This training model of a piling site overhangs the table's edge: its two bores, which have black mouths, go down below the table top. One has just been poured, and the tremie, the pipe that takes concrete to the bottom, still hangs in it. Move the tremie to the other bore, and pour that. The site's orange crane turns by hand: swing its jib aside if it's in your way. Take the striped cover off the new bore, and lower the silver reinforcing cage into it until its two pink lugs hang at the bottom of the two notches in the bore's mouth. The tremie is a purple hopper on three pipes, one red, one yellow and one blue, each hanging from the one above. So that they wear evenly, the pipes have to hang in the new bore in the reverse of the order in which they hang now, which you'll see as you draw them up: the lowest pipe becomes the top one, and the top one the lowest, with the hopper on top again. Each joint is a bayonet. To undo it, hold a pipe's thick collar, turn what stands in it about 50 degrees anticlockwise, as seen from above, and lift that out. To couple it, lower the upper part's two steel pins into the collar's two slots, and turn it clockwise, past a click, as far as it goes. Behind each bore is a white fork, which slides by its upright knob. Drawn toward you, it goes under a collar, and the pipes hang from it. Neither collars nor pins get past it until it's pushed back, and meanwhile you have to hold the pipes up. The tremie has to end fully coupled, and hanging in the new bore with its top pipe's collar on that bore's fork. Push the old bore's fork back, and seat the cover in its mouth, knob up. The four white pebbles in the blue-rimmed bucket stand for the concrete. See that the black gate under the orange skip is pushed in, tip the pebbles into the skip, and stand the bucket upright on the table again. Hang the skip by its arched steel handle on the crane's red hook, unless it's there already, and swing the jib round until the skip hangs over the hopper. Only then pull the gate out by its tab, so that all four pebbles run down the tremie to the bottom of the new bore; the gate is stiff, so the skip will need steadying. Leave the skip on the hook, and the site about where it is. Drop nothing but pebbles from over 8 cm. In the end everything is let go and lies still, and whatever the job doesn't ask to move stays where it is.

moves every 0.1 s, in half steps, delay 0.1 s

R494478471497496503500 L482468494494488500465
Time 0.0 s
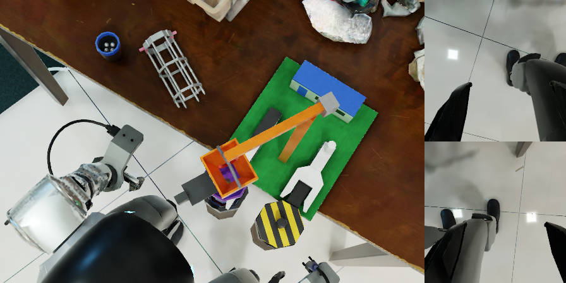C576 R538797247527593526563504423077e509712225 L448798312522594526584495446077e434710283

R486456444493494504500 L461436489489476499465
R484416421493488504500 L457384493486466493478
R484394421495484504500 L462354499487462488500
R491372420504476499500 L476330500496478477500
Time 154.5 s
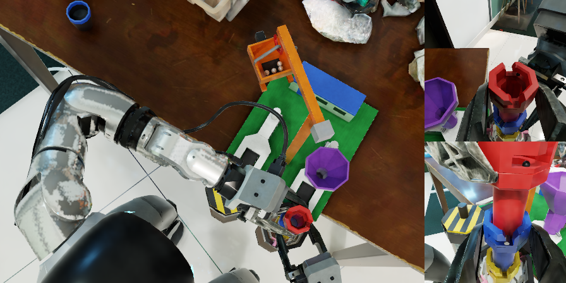C576 R526721276466508594594500534040e530688205 L529705273584526452450503413040e448689315

R497496500500470503490 L497500500498548501490
R499496498501472502490 L498500501498546501490
R499496498501470502490 L497500500498546501490
R499496498501472502490 L498502501498546501490
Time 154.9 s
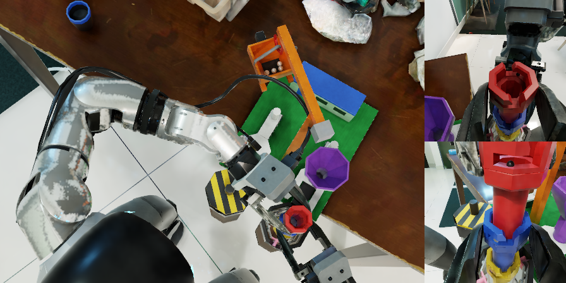C576 R525721276449509586586500551040e531689209 L528705273566526430427503432040e453686316

R500496500501482502490 L500500503497528500490
R503496500501492502490 L500500506497512500490
R497494500503494503490 L498496501
R496494498
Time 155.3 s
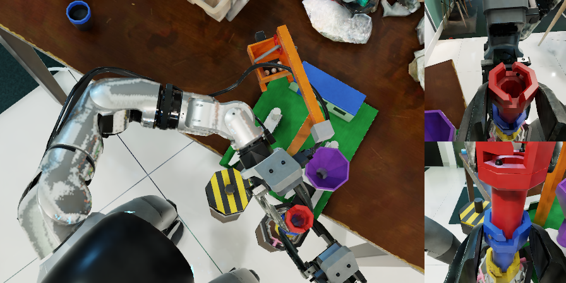C576 R526721276443508582582501557040e532691212 L528705273555525421417502444040e458686315

R496494498
R496494498
R496494498
R496494498
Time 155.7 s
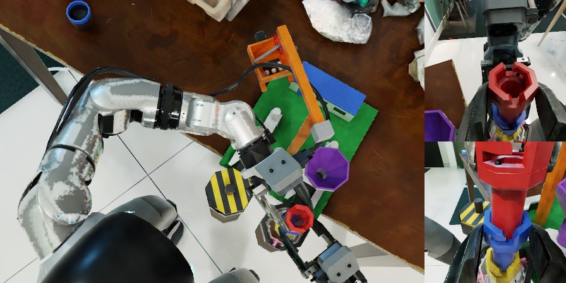C576 R526721276442508581582501558040e532691212 L528706273555525420417502444040e458686315

R496494498
R496494498
R496494498
R496494498
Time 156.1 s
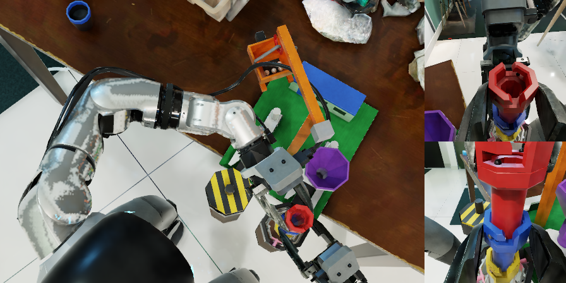C576 R526721276442508581581501558040e532691212 L528705273554525420417502444040e458686315

R496494498
R496496498
R496496498
R496496498
R496496498
R496496498
R496496498
R497496500
R497496500
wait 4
R499502498
R499504498
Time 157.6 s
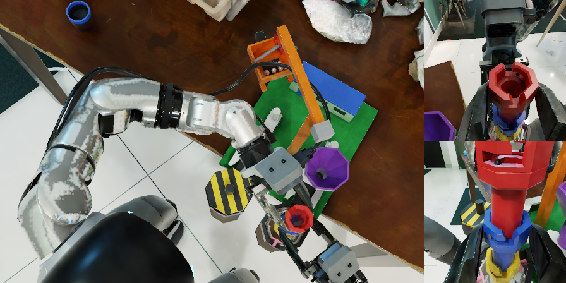C576 R526720276441507581581501559040e532691212 L528705273554525420417502445040e458685315

R499504498502500499525
R499504498500500497525
R501504502499504498521
R511508506496508501500 L504500505
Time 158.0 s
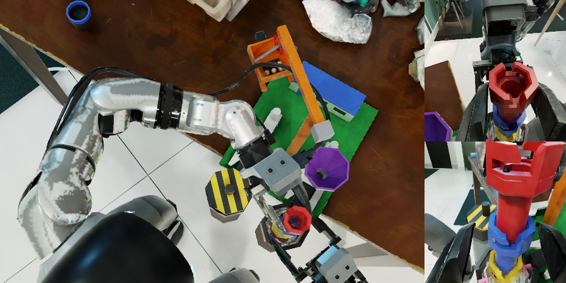C576 R524720275438506578578499563061e532691212 L527705272553525419416502446040e458685315

R512508505496510501500
R514510504496510501500
R513512502494510500500
R533508477494510500484
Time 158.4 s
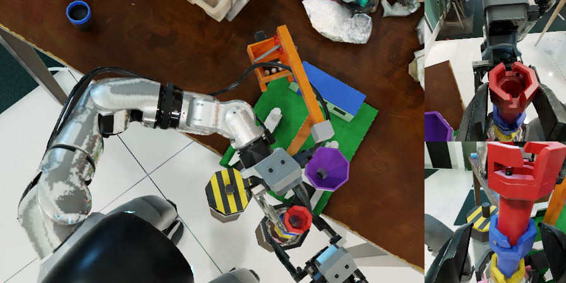C576 R524719276437506578578499563063e532691212 L527705273553525419416502445040e458685315

R553506448494510500484
R589512478483518493491
R608522517471522485500
R606530570460528479500
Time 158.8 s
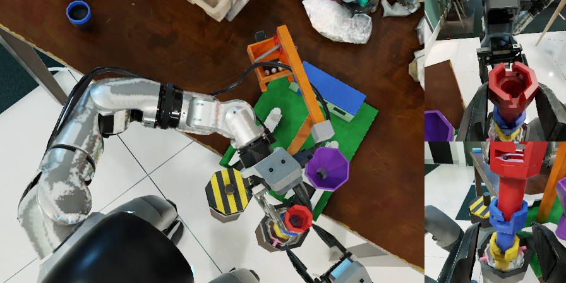C576 R532720271438511578578498562048e533690213 L528705273554525419417502445040e458686315

R586546590455528478500
R554548578463524485500 L500512500500494500490
R534546558471522491500 L500526500499488498490
R525534526482518494500 L500538497499484498490
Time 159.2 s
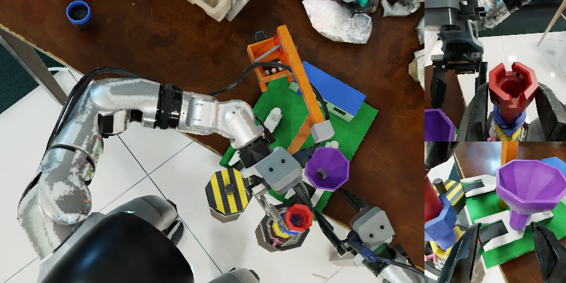C576 R542723285447532578583500556048e537688223 L528706273556525421418502443040e458686315

R520520514490514495500 L498544494499484498490
R518512506496512498500 L499546493499484498490
R520508504497510497500 L498548491499484498490
R520506504497510497500 L499544493499486498490
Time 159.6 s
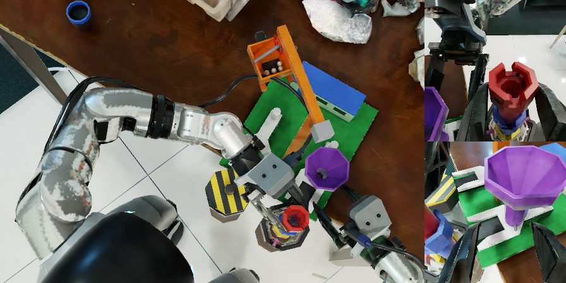C576 R543726287449537578584502554048e537688225 L528714274565524428425502434040e455691313

R520506504497510497500 L499542496500486500490
R517506504499510498500 L498526494498492501490
R517504504499510498500 L496514493
R518504506499512498500 L498504491
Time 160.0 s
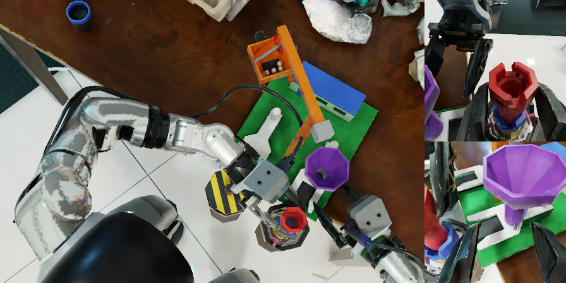C576 R543726287449537578584502554048e537688225 L528720274570524433431502428040e453694311

R518504506499512498500 L496504490
R520504504497512497500 L496504490
R520504504497512497500 L495504491
R518506503497510497500 L495504491
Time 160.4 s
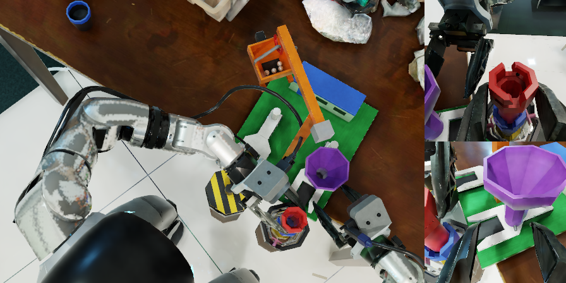C576 R543726287449537578584502554048e537688225 L529720274571524433431502428040e453694311

R517506504499510498500 L496504490
R518506503499510498500 L495504491
R520506504500510497500 L495504491
R520504504500512497500 L495504491
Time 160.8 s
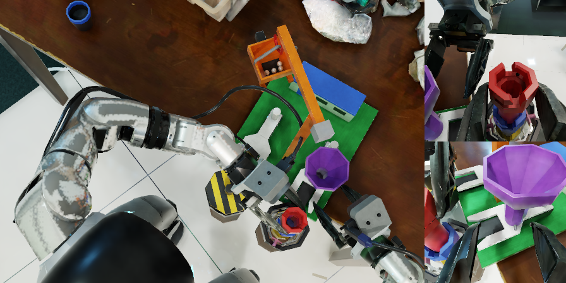C576 R543726287449537578584502554048e537688225 L529720274571524433431502428040e453694311

R520504504500512497500 L496504493
R518502506499512498500 L495504491
R518504506499510498500 L495504491
R518504506499510498500 L495504491
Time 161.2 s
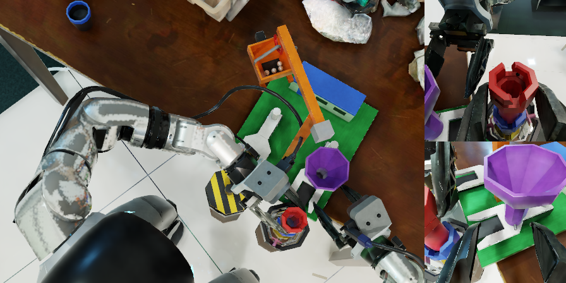C576 R543726287449537578584502554048e537688225 L529720274571524433431502428040e453694311

R520504504499512498500 L495504491
R520504504500512497500 L495504491
R518502506500512497500 L496502493
R518504506499512498500 L498500494
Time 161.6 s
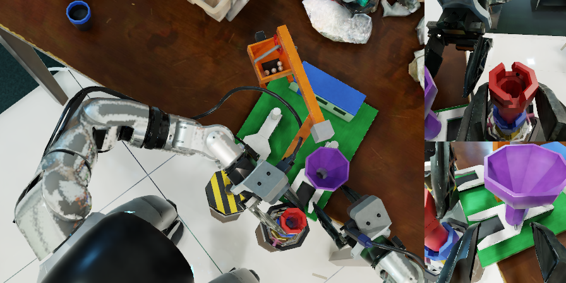C576 R543726287449537577584502555048e537688225 L528720274570524433431502428040e453694311

R518504506499512498500 L499500496
R520506504499512498500
R520506504499510498500
R518506503499510498500
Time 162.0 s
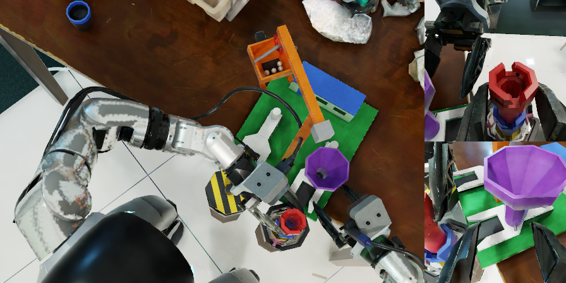C576 R543726287449537578584502554048e537688225 L528720273570524433431501428040e453694311

R520504504499512498500
R518502506500512497500
R518502506500512497500
R520504504499512498500
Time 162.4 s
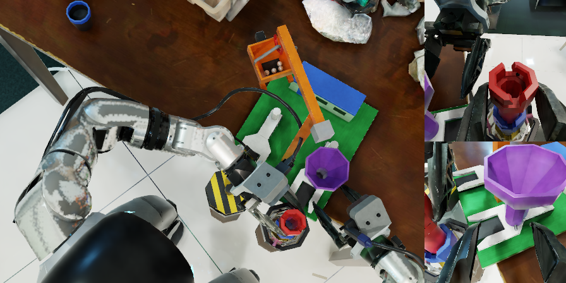C576 R542726287449537577584502555048e537688226 L528720273570524433430501428040e453694311

R520504504497512497500
R521504503497512497500
R518504503499510498500
R518506503499510498500
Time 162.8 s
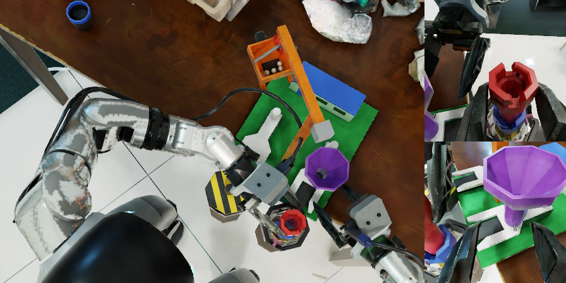C576 R543726287449537578584502554048e537688225 L528720273570524433430501428040e453694311

R520506504499512498500
R520504504500512497500
R518504506500512497500
R518504506500510497500
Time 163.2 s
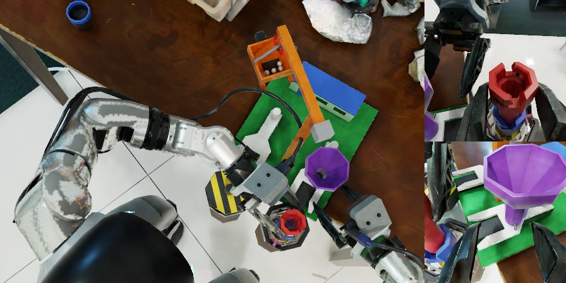C576 R543726287449537578584502554048e537688225 L528720273570524433430501428040e453694311

R520504504499510498500
R520504504497512497500
R520504504497512497500
R518504506499510498500
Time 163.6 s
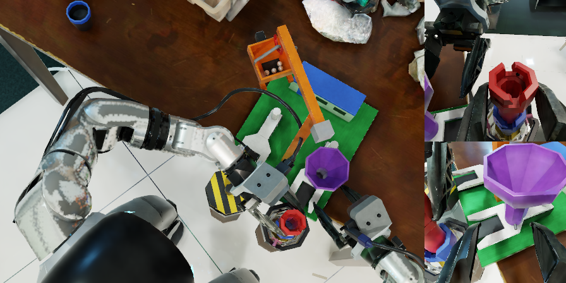C576 R543726287449537578584502554048e537688226 L528720273570524433430501428040e453694311

R517506504499510498500
R520506504499510498500
R520502504500512497500
R518504506500512497500
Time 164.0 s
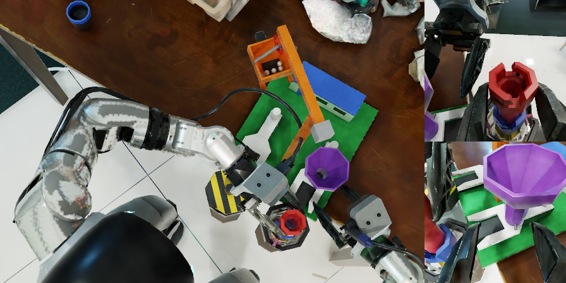C576 R543726287449537577584502555048e537688226 L528720273570524433430501428040e453694311

R520502504500512497500
R518504506500510497500
R518504506499510498500
R520504504499512498500
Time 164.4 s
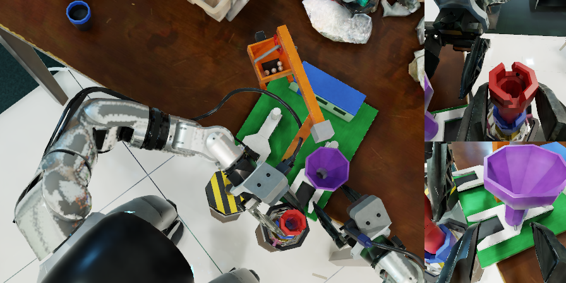C576 R543726287449537578584502555048e537688226 L528720273570524433430501428040e453694311

R520504504497512497500
R520502504499512498500
R520504504499512498500
R520504504499512498500
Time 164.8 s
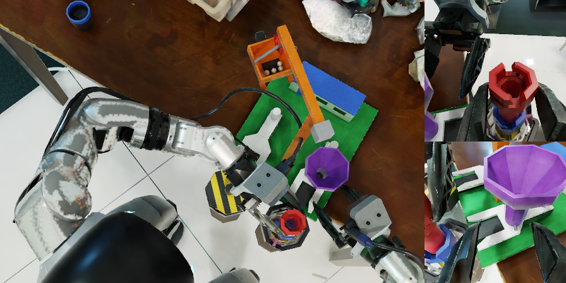C576 R543726287449537577584502555048e537688225 L528720273570524433430501428040e453694311

R520504504500512497500
R520504504499512498500
R518504506499510498500
R518504506499512498500
R520504504499512498500
R520504504500512497500
R520506504499512498500
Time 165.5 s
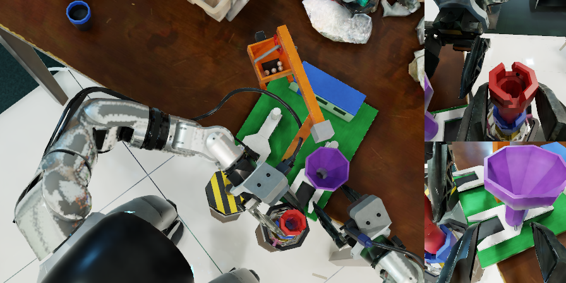C576 R543726287449537577584502555048e537688225 L528720273570524433430501428040e453694311

R520506504499512498500
R520506504499512498500
R520504504499512498500
R520504504499512498500
R520504504499512498500
R520504504499512498500
R520504504499512498500
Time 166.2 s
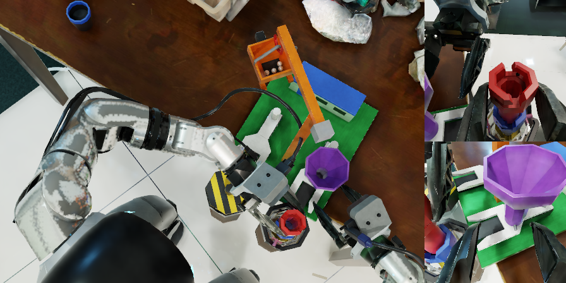C576 R543726287449537578584502554048e537688225 L528720273570524433430501428040e453694311

R515504502499508498500
R510502502
R506500500
hold
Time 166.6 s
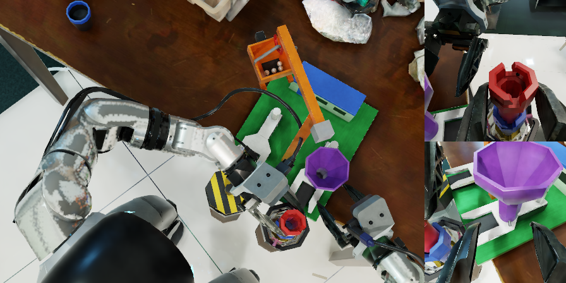C576 R545727287452538579586502551048e537688226 L528720273570524433430501428040e453694311

hold
R503498503
R503498503
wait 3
R491510526502492499500
R481520548502484499500
R480528547499482498500
R488532529495484497500
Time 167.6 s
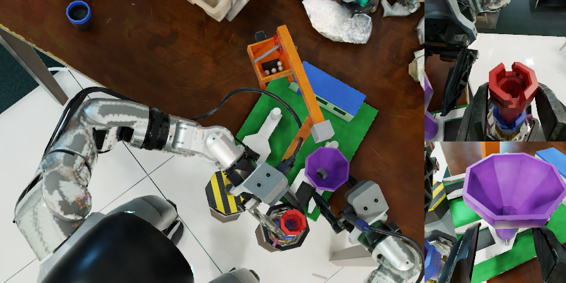C576 R542727295447535577583501556048e536691234 L528720273570524433430501428040e453694311

R498522510493492495500
R505516496493496495500
R509510486495498497460
R498506494499494498460
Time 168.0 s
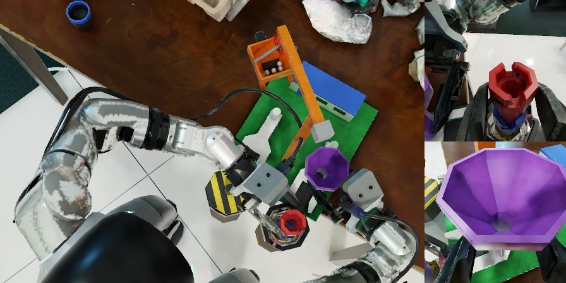C576 R541730297445537575581501558041e532693245 L528720273570524433430501428040e453694311

R497506497499494498466
R497506497499494498473
R497506497500496500473
R497504497500496500473
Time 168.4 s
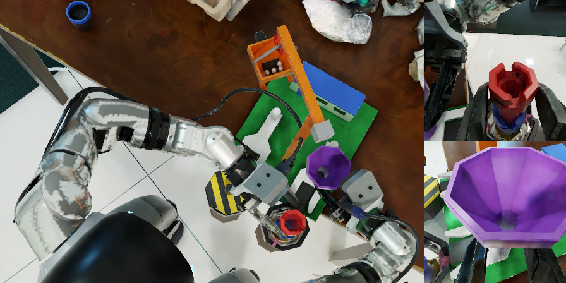C576 R541730297445538575581500559028e532693246 L528720273570524433430501428040e453694311

hold
R499504498
hold
R500504500
R503476495
R505450490
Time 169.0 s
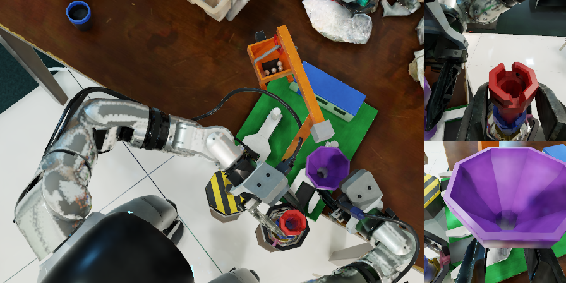C576 R541730297444538574580500560028e533691243 L528720273570524433430501428040e453694311

R492414470500492503490e554440379
R462394453500480503490
R430394450504472507490
R438398438507476508490
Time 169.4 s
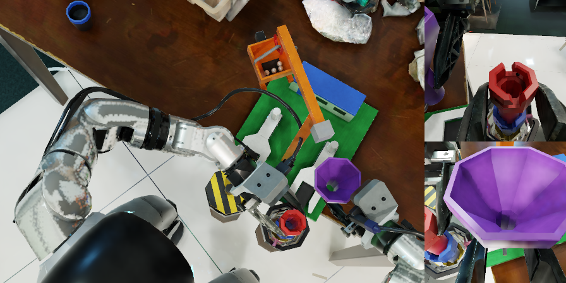C576 R542717288441542569576501565028e539682227 L528720273570524433430501428040e453694311

R428428441507478508490
R420456450508478506490
R436482466508484503490
R456492480510490502490
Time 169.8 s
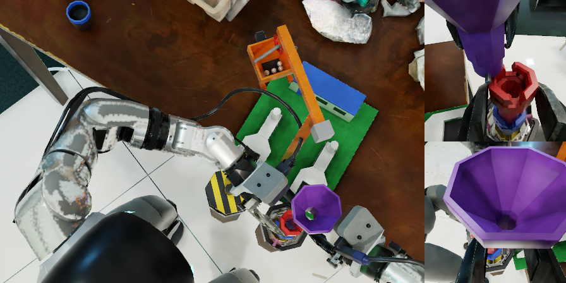C576 R530709276431541560567504574028e539673215 L528720273570524433430501428040e453694311

R479494497508496503490
R494494500
R501492504
R502492506
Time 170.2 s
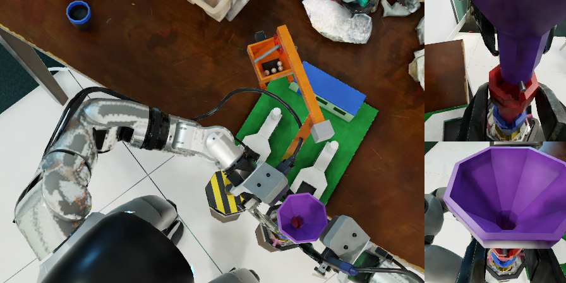C576 R526709274429539558564503577028e538672212 L528720273570524433430501428040e453694311

R502492506
R502492506
R502492506
R502492506
R502492506
R501492504
R501494504
R501494502
R501496502
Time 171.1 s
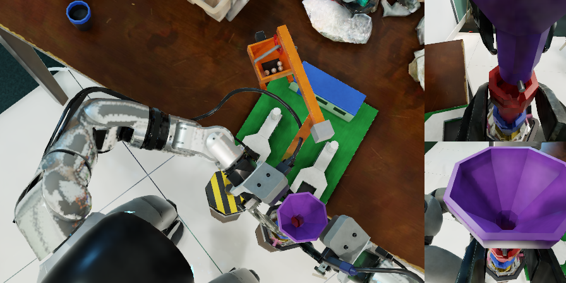C576 R526708275429538559564503576028e538672212 L528720273570524433430501428040e453694311

R501496502
R501496502
R501496502
R501496502
hold
R501496502
R501496502
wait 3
R501500502
R500502503497500500490
R500510503
R500518503
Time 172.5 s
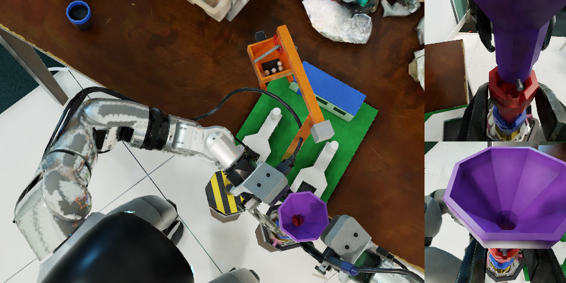C576 R526708275429538559565503576028e538673212 L528720273570524433430501428040e453694311

R501526502
R502530499
R500530497
R502532496
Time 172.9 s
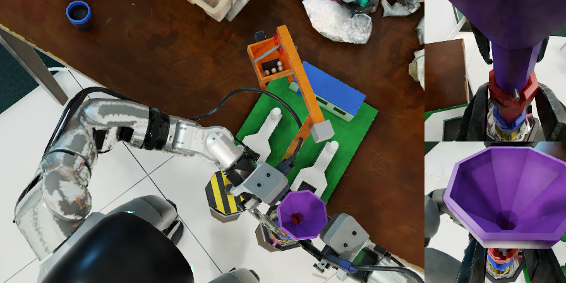C576 R526710276429536560565502576028e539675213 L528721273570524433431501428040e453694311

R502526496 L502496499
R500516497
R500508497497510497490 L502498499502484499490
R500508500499520498490 L501498502500468500490
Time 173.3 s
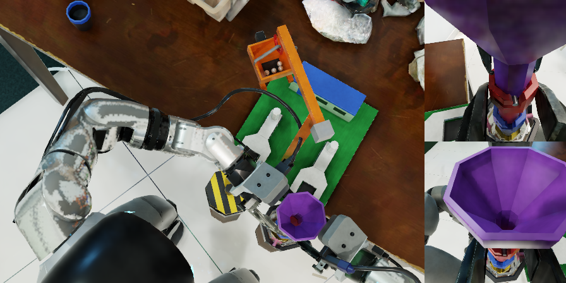C576 R526713276429537560566503575028e538676213 L528720273571524434432501427040e452695310

R497506500499526498490 L500500500501458502490
R500506500499530498490 L500500500501456502490
R500504500499530498490 L502498499503456500490
R500504500497530500490 L500500500503456500490
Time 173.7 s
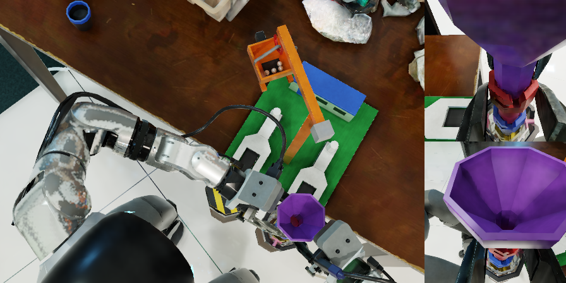C576 R526714275440538570577502564028e537673209 L529720273585524453452500413040e447697309

R501504502498532501490 L501500502503456500490
R500506500498532501490 L498500501503456500490
R497506500498520501490 L498502501503470500490
R499504498497508500490 L497500500503486500490
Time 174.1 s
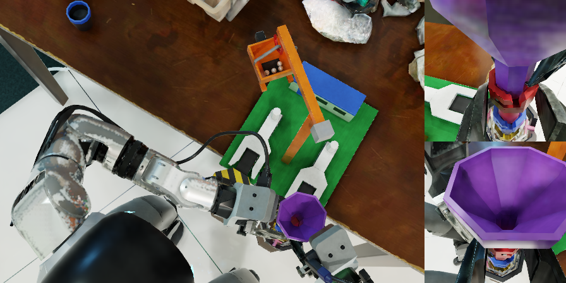C576 R527714276454538580587502549028e535669206 L529720274594525477476501403040e445700306

R500504500
R500506500
R500506500
R500506500
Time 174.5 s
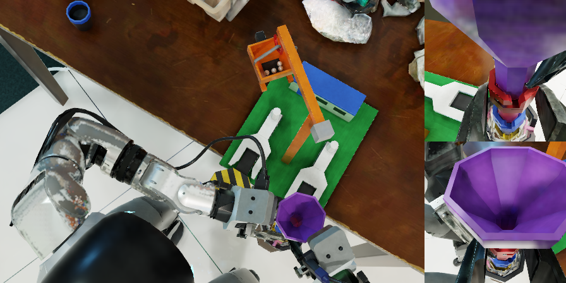C576 R526713275455538580588502548028e535668206 L529720274595525480479501402040e444701305

R500506500
R500506500
R500506500
R500504500
